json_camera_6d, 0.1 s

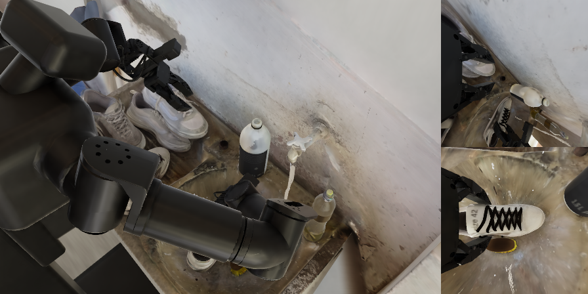R -4 262 1238, -11 50 86, 78 58 -25, 87. L -103 -145 1263, 62 47 63, -4 82 -58, 55. Camera 1137, 0 -58 -82
{"right": {"position": [-0.004, 0.262, 1.238], "rotation": [0.623, -0.639, 0.452, 0.775, 0.581, -0.247], "gripper": 0.087}, "left": {"position": [-0.103, -0.145, 1.263], "rotation": [0.787, -0.333, -0.520, -0.036, 0.816, -0.577], "gripper": 0.055}}

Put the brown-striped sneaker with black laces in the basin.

{"right": {"position": [-0.006, 0.268, 1.245], "rotation": [0.621, -0.638, 0.456, 0.777, 0.580, -0.246], "gripper": 0.045}, "left": {"position": [-0.103, -0.144, 1.263], "rotation": [0.787, -0.333, -0.520, -0.036, 0.816, -0.577], "gripper": 0.055}}
